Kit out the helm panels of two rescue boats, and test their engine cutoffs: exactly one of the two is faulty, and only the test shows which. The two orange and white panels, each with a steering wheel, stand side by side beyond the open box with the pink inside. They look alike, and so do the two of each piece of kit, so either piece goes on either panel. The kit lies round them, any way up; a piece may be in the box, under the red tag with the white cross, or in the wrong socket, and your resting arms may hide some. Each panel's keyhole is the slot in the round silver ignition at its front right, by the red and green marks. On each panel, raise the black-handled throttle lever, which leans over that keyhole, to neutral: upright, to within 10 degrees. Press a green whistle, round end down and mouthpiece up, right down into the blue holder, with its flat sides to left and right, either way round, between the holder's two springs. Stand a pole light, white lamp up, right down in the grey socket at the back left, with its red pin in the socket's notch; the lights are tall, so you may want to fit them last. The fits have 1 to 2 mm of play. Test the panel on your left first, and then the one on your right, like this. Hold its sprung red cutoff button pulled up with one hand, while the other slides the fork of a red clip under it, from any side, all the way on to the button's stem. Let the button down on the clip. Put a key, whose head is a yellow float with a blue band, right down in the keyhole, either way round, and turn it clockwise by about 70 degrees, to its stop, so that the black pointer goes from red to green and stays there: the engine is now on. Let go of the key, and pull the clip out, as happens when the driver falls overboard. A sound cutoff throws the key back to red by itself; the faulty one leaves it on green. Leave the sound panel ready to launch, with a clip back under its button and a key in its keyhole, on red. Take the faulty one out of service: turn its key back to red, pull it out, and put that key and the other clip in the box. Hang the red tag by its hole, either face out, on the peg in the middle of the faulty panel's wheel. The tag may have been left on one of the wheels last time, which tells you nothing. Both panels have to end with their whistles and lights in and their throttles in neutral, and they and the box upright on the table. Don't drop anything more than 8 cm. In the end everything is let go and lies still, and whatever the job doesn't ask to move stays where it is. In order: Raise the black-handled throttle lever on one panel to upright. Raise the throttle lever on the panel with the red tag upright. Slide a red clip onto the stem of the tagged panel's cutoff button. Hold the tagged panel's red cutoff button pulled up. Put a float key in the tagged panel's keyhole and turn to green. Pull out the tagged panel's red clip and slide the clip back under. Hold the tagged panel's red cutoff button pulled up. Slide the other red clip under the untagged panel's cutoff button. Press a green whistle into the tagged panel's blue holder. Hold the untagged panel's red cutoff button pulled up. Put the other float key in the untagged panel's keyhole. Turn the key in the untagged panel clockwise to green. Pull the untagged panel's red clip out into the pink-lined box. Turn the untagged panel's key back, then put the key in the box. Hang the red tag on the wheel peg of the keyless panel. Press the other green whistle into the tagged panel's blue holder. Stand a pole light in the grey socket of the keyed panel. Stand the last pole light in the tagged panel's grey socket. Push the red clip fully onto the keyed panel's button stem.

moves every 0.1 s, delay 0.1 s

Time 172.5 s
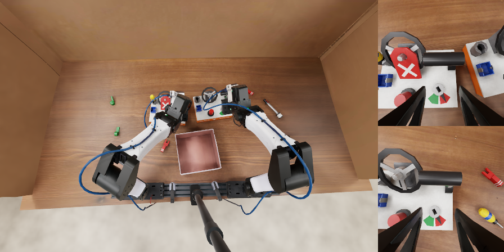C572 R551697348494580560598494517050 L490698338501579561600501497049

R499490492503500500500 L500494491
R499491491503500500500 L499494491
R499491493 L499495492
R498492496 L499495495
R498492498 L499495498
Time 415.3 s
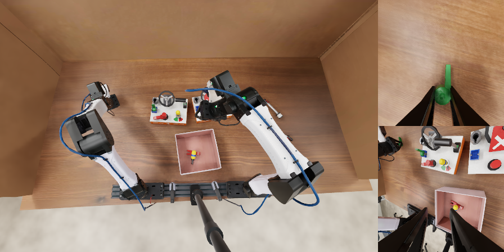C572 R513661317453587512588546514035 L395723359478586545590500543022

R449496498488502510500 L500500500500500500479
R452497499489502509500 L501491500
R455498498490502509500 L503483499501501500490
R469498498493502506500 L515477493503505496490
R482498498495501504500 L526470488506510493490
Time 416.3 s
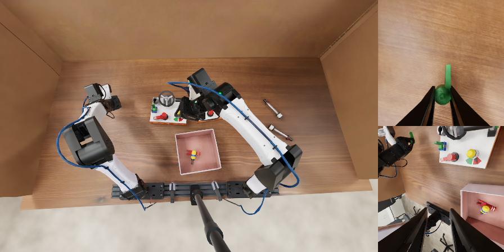C572 R494661317443582501582557502035 L404714355492585553594489532022

R495500500 L540471476506514489490
R497500500 L541472475506514489490
L541472476506514489490
L542473475506514489490
L543473474506515489490
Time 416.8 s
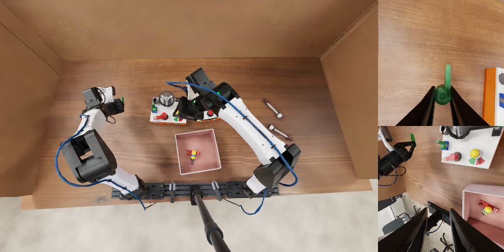C572 R493661317442581500581558503035 L417704347511580559596476516022

L533481481505511492490
L534481481505511492490
L538481477505512491490
L544477473505514489490
L545473473507515489490
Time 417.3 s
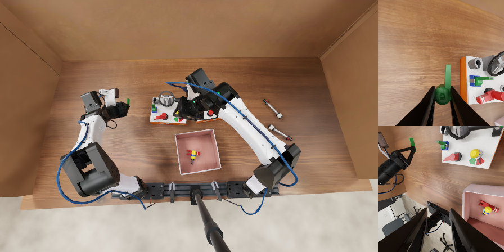C572 R493661317442581501581558503035 L429695340527574561594465501022

L547474473507516489490
L549476473506516488490
L551477473506517488490
L551478472507516488490
L550478472507516488490
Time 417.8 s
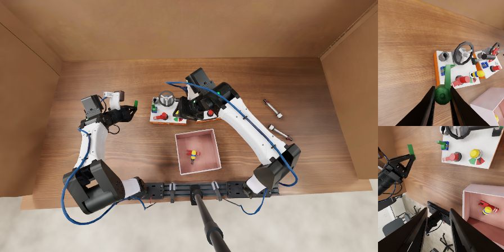C572 R493661317442581501581558503035 L443685333546564562587455483022

L550480471506516487490
L550481471506517487490
L549484470505516487490
L549484470505516487490
L550486470505516487490
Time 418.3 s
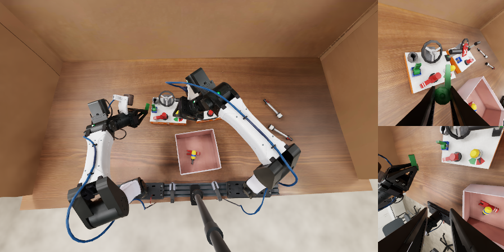C572 R493661317442581501581558503035 L457677326562553558578448465022

L547487471504515487490
L545490473503514487490
L541493474502513487490
L537496475501512488490
L532497477499510489490
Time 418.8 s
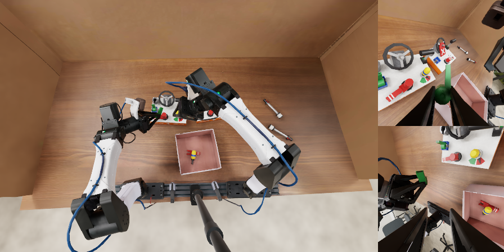C572 R493661317442581501581558503035 L472672320576540551564444447022

L524498480498508491490
L521500481497507493490
L519501482498506494490
L519502483499506494490
L517502483498505494490
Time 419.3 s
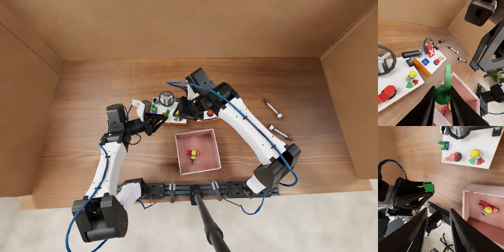C572 R493661317442581501581558503035 L479671317582533546557442441022

L516504483497505494490
L516503483497505495490
L516503484497506495490
L513503485497505496490
L509504486497504497490
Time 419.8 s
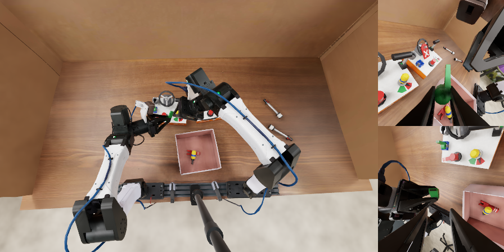C572 R493661317442581501581558503035 L483670316585529543552441438022

L508505487497503497490
L507504487497503497490
L507504487497503498490
L507504488497503498490
L506503490498502498490
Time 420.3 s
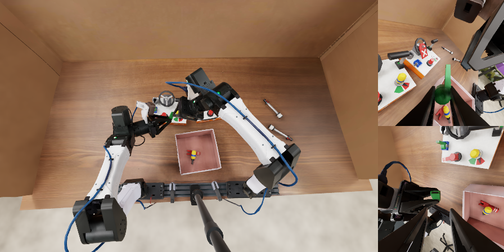C572 R493661317442581501581558503035 L484671315586529542551440438022

L503503493498501499490
L501501497
hold
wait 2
R496505500
R492510500
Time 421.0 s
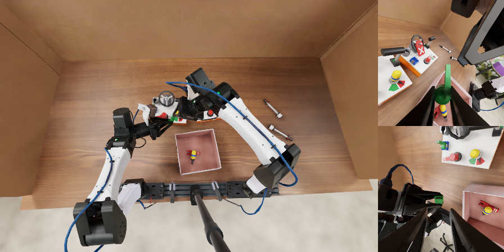C572 R492661317441581501581559504035 L485672313587528541549438438022

R494511499
R496516497497501498500
R497520498497501497500
R497522497496501497500
R500521496496502496500
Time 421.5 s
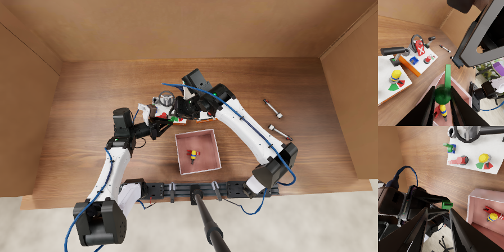C572 R488661318439579502579561507035 L485672312587529541549438439022

R501520496496502496500
R500520496496502496500
R499521496496501496500
R498522495496501496500 L501498499
R497524494495501496500 L502497499
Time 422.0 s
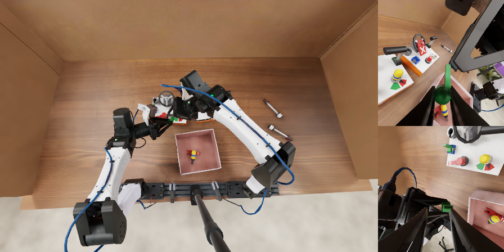C572 R487663319439579503579560506035 L484672313586530542551439440022

R498523494495501496500 L502497498
R499522493495500497500 L503496497501503498490
R499521492494500497500 L503496497501503498490
R500521492494500497500 L503496497501503497490
R500520492494499497500 L503495497501503497490
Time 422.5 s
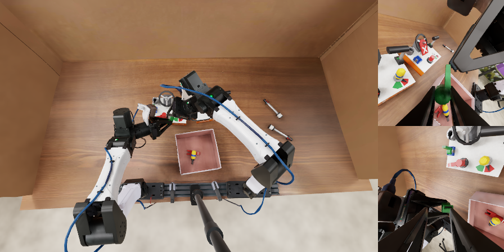C572 R487664319439579505580560506035 L484673313585531543552439441022

R500520491494499497500 L503495497501503497490
R500518492495499497465 L503493497502503498490
R500516493495499497465 L503492498502503498490
R496510492495498499488 L505491497503504498490
R498511492496499499500 L505491498504504498490
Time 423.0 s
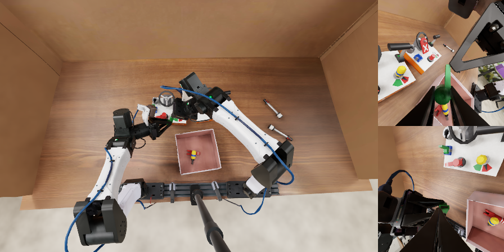C572 R487666319441580505581559505000 L483674313585532543552437443022

R498510492496499499500 L505491498503504498490
R498511492495498498500 L505491498503504498490
R498511492496498498500 L505491498503504498490
R498510493496498499500 L505491498503504498490
R498510492496498498500 L504491498504504498490
R498511492496498498500 L504491498504504498490
R498510493496498499500 L505491498503504498490
R498510493496498499500 L505491498504504498490
R498511492496498498500 L504491498504504498490
R498510492496498498500 L504491498503504498490
R497510492496498499500 L505491498503504498490
R497510493496498499500 L504491498504504498490
R498510493496498499500 L504491498504503498490
R498510493496498499500 L504491498504503498490
R497510493496498499500 L504491498503504498490
R497510492496498499500 L504491498504504499490
R497510492496498499500 L504491498504504499490
R502496500500500501540 L504491498504503499490
R506482507503502503540 L504491498504504499490
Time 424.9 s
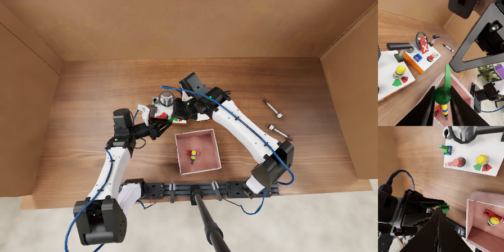C572 R486665319439579504579561505016 L484674313585532542552436443022

R509490506502502500535 L503490499504503499490
R509500506501503497513 L501492501504501500490
R509505506501503496506 L500494503503500501490
R509508505500503496500 L499494503
R509513503498502495500 L499494503
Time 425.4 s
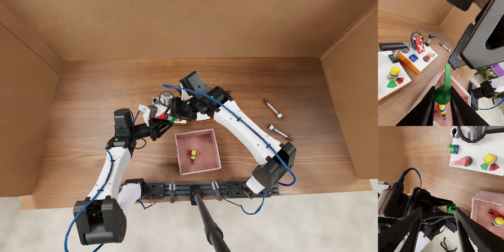C572 R486662318437577504578563506051 L485673312587529539549436440022

R509516501496501494500 L499494503
R509518500495501494500 L499495503
R509519500494500494500 L499495504
R508521499494500494500 L499495504
R505523499494499494500 L499495503
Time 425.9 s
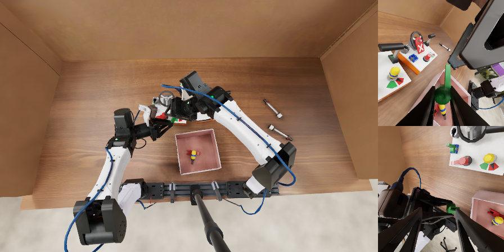C572 R486662318437578503578563506051 L485673312587529539549437440022

R503526498494499494500 L499497503
R503525498494499494500 L499497503
R502527497494500494500 L499496502
R501528497493500494500 L499496502
R502528496493500494500 L499496501
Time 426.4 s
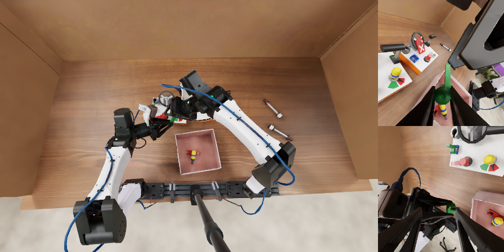C572 R486662319437578504578563507051 L485673312587530540550437440022

R502528495493500494500 L500497500
R503528495492500494500 L500497500
R503529494492500494500 L500497499
R503529494492500494500 L501497499
R503529494492500494500 L501497499
R503529494492500494500 L501497499
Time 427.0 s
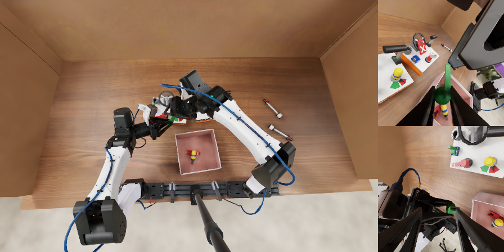C572 R486662319437577504577563507051 L484673313586531541551438440022

R503529494492500494500 L501497499
R503529494492500494500 L501498499
R503529494492500493500 L501498499
R503529494492500493500 L501498499
R503529494492500494500 L501498499
R503529494492500494500 L501498499
R500500500500500500500 L501498499
L501498499
R500502499 L501499498
R500507498 L502503497
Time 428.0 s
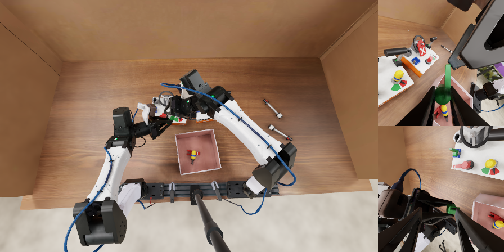C572 R485660319436576506576564509051 L484671313586529542550439439022

R500510498497500498500 L501506496
R500510498497500498500 L501506496
R507497501499501500500 L501506497
R513483503501501501500 L501506497
R516484502500501500500 L501506497
R517488502500501499500 L500508499
R518497501498501496500 L498511502497497502490
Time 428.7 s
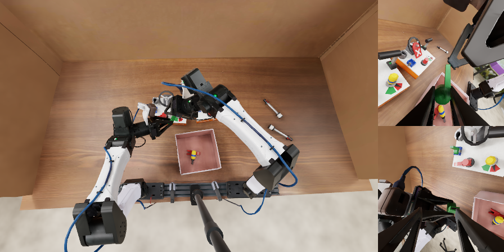C572 R487658318435576504576564508051 L485669312589525538545438436022

R521503500495501493500 L497512503497496503490
R517503502497501495500 L495513504496495503490
R512500507499502497500 L493519507494493505490
R513496507500502497500 L492521509493492506490
R512495507500502498500 L492521509493492506490
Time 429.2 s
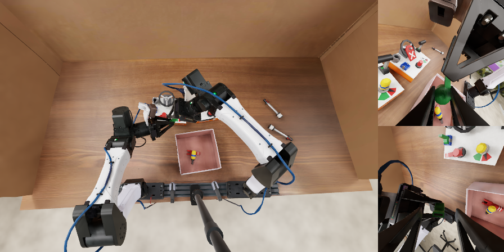C572 R490662315442581496581558503051 L487666310591522535541439432022

R508494510503502500500 L492519508495492506490
R505494510504502501500 L493515507497493505490
R505495509504502501500 L495512505497495504490
R505499507503502500500 L497510502497497502490
R506502506 L498508500498498501490
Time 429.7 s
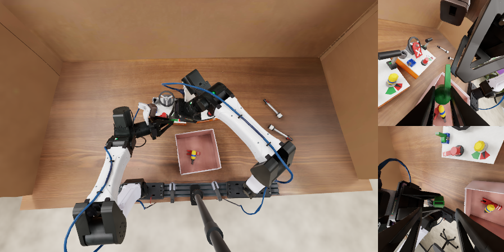C572 R490663315443582496582558503051 L485670313588527539547439437022

R507505506 L499505499
R507502506 L500502499
R508500505
R508498505
R508498505 L500498500
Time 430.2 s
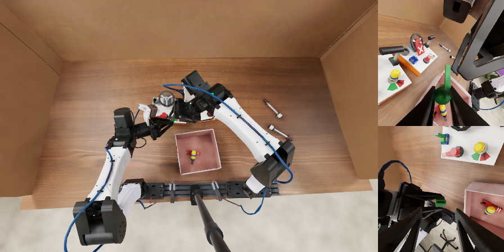C572 R490665315443582496582558503051 L485672312587529540549438438022

R507498505 L500498500
R508498505
R507497505
R505496503
R504495503
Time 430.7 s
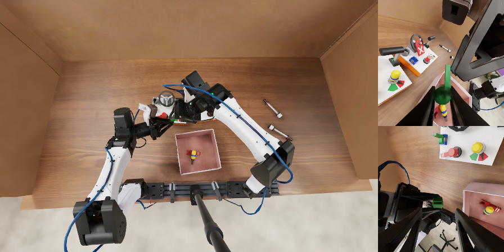C572 R490666316444583496582556503051 L485672312587529540549438438022

R503495502
R502495501
R502495500
R501495499
R501495499
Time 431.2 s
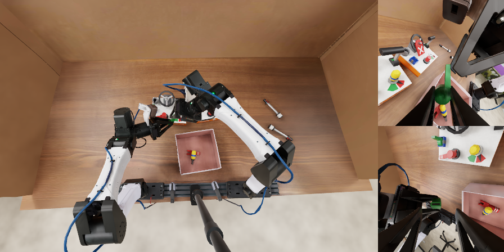C572 R491666317444583497583556502051 L485672312587529540549438438022

R500497499
hold
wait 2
R497503500
R493506500500500501500
R491509500
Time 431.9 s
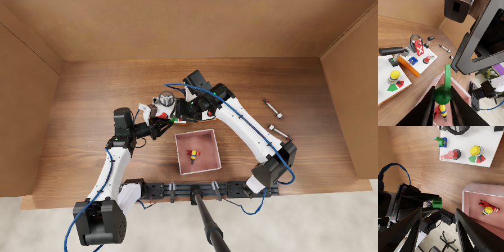C572 R491665317443582499582557503051 L485672312587528540548438438022

R491511498499500501500
R492510497
R491510496
R490510496499499501500
R490509495
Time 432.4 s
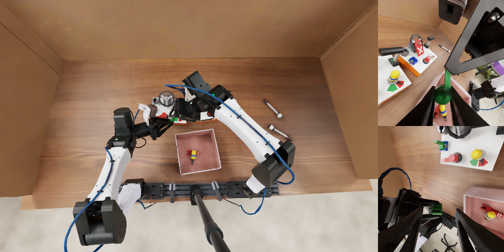C572 R489667318441581501581559502051 L485672312587528540548438438022

R491510493
R490509494
R491508494499499499483
R492508494499499499483
R493508495499499499491
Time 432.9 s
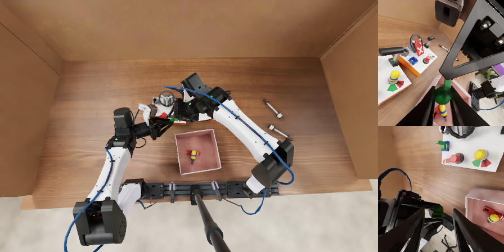C572 R488668318440580501580559502039 L485672312587528540548438438022

R494507495
R495506495
R495506495
R496505496
R497504499
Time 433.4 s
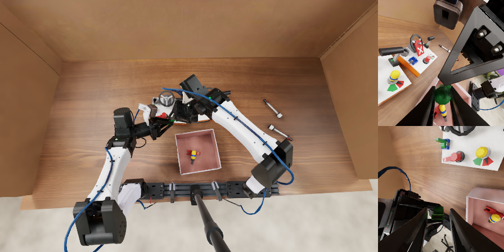C572 R487669317441581500581559502034 L485672312587528540548438438022

R498503500499499499466
R499503500499500499466
R499503501499500500487
R499503501499499500487
R499503500499499500487
R499503501
R499502501
R499502501
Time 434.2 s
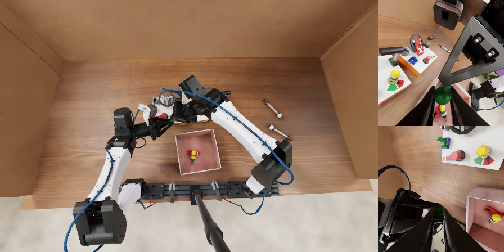C572 R487669317441581500581559502014 L485672312587528540548438438022

hold
L501498500
L501498500
L501498500
L502497499
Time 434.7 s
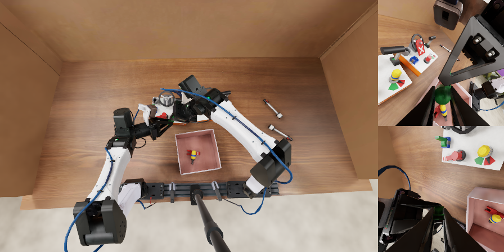C572 R487670317441581499581559502014 L485672313587529541549438439022

L501497499
L501497500
L501497500
L501498500
L500498500
L500498500
L500498500
L501499500500500500517
L501500500500500500517
L489495500500499500514
R500495500 L477494501
R500494500 L471491498
R500494500 L471491496507500503500
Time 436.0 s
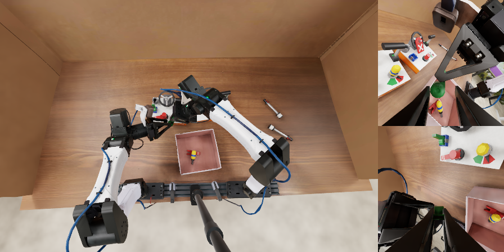C572 R487671317442581497581558502014 L481670311587529540548433443037

R505493506507501498490 L482498497508501503500
R510492511512501495490 L492502500509502504500
R517493517519502492490 L498505500505501503500
R521494521523503490490 L498507500501500503500
R525498523526504489490 L498507500
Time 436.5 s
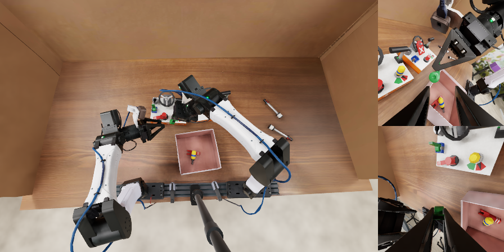C572 R489671321446584509584553507014 L477667309588527540547437438038

R529508522526505487490 L498508500
R531518522524505485490 L498508500
R532523522524505484490 L498508500
R532525522524505484490 L498508500
R533526521524505483490 L498508499498499502500
